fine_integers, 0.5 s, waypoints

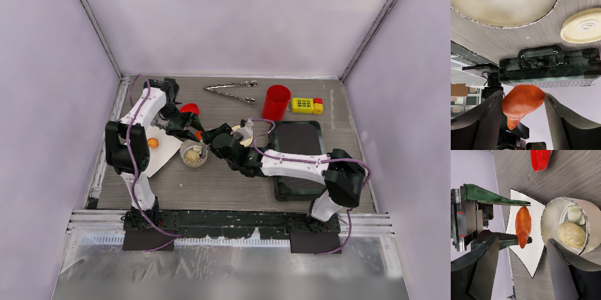R 264 90 195, 84 36 -41, -18 -54 -83, 50. L 298 139 163, -15 -45 -88, 95 -32 0, 42. Camera -198 39 981, 47 -1 -88, 1 -100 1
26410,8986,19523,-20088,7648,-9933,5004,29768,13870,16311,22741,16281,-5701,4211

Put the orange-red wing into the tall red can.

27379,10245,18968,-19931,7687,-9983,4994,29754,13870,16289,22780,16266,-5690,2356
